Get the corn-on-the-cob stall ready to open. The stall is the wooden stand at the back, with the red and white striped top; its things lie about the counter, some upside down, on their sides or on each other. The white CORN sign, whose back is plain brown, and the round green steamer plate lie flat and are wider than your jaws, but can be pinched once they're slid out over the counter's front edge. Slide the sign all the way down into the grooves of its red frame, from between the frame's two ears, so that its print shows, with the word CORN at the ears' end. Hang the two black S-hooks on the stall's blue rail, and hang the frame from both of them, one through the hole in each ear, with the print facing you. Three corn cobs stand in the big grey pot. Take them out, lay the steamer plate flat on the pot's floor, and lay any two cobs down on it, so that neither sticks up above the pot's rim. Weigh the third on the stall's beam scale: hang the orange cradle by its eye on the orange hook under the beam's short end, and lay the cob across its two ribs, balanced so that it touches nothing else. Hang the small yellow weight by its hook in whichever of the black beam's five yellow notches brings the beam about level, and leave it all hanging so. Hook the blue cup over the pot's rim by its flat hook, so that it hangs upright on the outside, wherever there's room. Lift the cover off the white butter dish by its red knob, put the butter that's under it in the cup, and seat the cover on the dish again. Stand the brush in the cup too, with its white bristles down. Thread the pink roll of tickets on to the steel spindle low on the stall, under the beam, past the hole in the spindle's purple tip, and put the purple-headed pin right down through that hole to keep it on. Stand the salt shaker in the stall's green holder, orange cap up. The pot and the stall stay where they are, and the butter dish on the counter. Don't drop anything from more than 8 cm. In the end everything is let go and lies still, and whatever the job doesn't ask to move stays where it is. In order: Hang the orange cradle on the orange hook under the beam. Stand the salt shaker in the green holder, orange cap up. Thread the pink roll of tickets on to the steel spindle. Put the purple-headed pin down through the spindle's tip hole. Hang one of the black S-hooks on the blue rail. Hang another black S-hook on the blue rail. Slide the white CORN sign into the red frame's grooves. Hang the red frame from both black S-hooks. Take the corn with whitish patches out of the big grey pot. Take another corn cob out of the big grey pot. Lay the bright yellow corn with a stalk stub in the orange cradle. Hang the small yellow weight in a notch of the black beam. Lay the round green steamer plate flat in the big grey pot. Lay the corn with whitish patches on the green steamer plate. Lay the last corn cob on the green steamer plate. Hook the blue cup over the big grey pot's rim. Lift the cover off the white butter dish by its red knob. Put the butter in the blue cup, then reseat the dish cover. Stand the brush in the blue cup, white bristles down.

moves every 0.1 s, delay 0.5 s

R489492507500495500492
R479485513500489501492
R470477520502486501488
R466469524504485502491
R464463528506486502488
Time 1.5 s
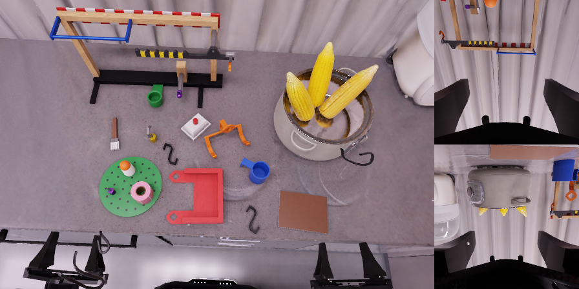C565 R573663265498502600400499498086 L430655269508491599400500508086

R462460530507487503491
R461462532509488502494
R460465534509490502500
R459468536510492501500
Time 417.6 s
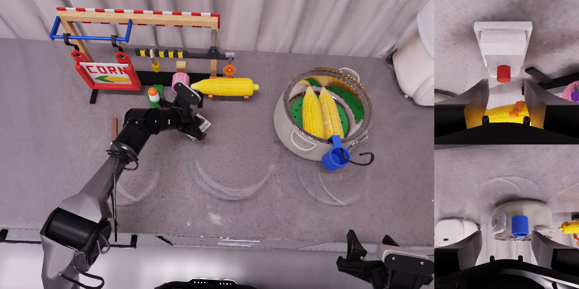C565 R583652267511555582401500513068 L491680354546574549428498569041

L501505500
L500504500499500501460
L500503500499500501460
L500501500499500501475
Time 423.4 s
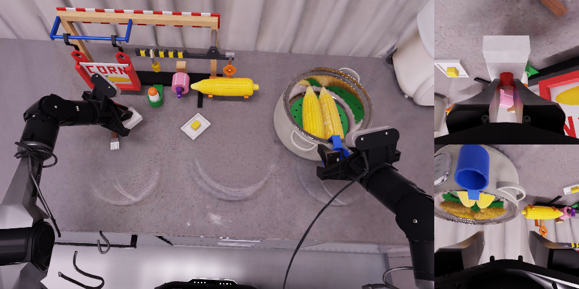C565 R564637316477560577404499472062 L444669350545575548428499570015

R441488523508488501500
R442487518509489501500
R444488513509490501500
R445487511509490502500
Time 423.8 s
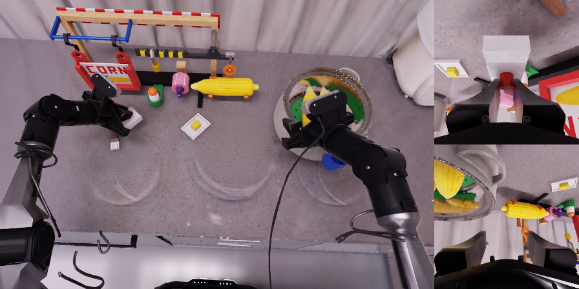C565 R547643334465561572410499457056 L444669350545575548428499570015

R446488508508490502500
R446487505508490502500
R446488501508491502500
R444487499509491503500
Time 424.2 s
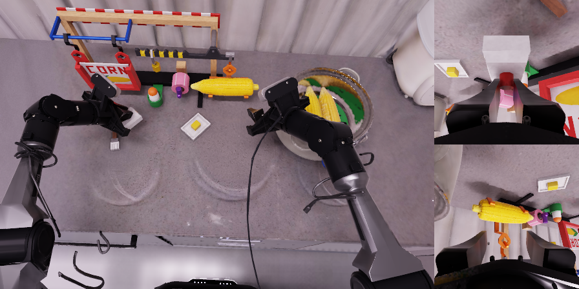C565 R525654347456561565417499444054 L444669350545575548428499570015

R449483497509491503500
R455478495509492503500
R464469494509494504500
R473462494510495504500
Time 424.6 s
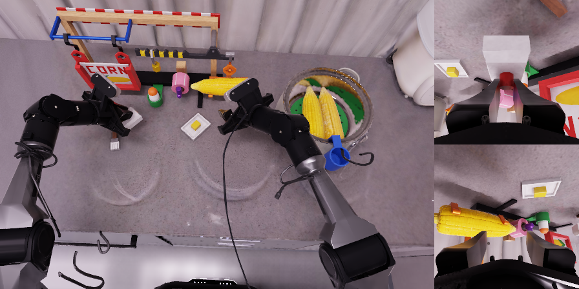C565 R510665352450563560423499437054 L444669350545575548428499570015

R484452495510497505500
R492445495510498505500
R496441496510499505500
R497439496511499505500
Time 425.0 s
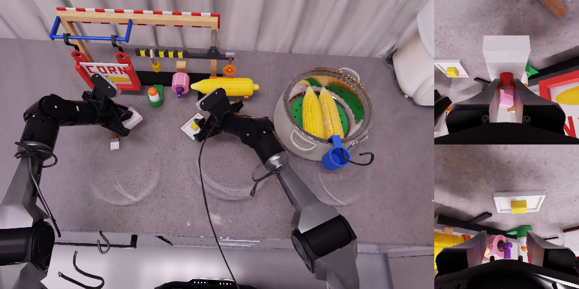C565 R493679353445565553429498430054 L444669350545575548428499570015

R498440495510500505500
R498441495510500505500
R498446495509500504500
R499455496507500503500
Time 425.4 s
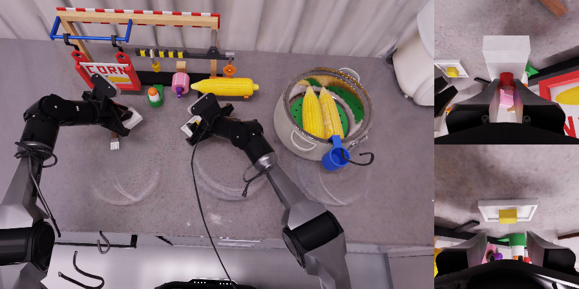C565 R488683353444565552431498428054 L444669350545575548428499570015

R500468496505500502500
R501481498503500501500
R501491499
hold
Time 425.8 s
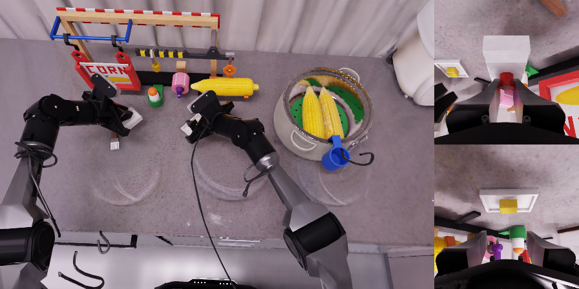C565 R488676354443561555431500428054 L444669350545575548428499570015

R501502500
hold
hold
R500516502498500499500
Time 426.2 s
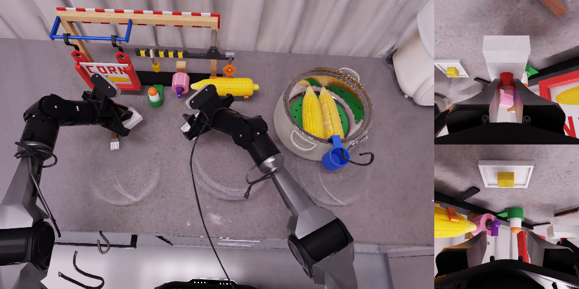C565 R487668353441557557431502427054 L444669350545575548428499570015

R499530503497500499500
R499531503497500499500
R498535504497500499500
R498532504497500499500
R498528504
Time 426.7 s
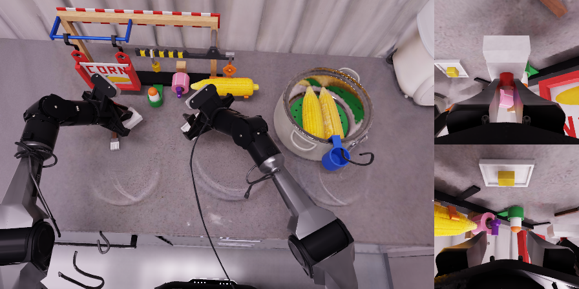C565 R487668353441558557431502427054 L444669350545575548428499570015

R498524503498500499500
R498517502
R498514501
R498512502
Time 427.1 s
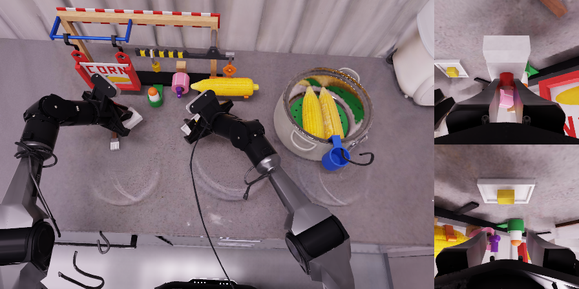C565 R487677353442560555431501427054 L444669350545575548428499570015

R498512501
R498514501
R498514500
R497513500
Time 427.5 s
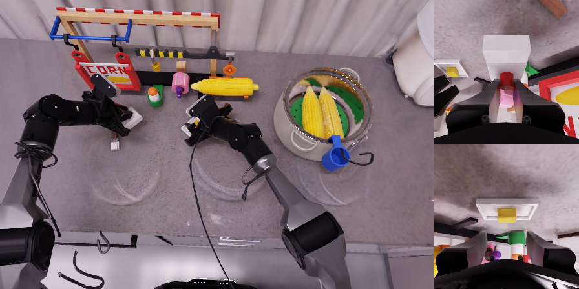C565 R487684354443562554431501427054 L444669350545575548428499570015

R497512500
R498509500
R498507499
R498505499
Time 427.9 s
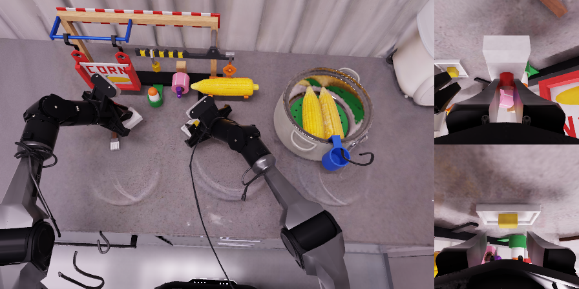C565 R487686354443562554431501427054 L444669350545575548428499570015

R498504499
R498504499
R498504499
R498503499499500500466
